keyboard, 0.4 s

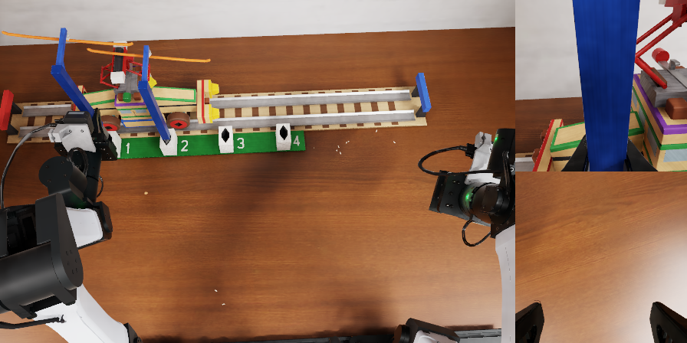R 346 708 236, 11 92 36, 96 0 -29, 68. L -334 754 427, -3 4 100, 100 2 3, 16. Camera 899, 0 93 37, 100 0 0

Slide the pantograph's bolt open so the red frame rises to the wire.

L> x16
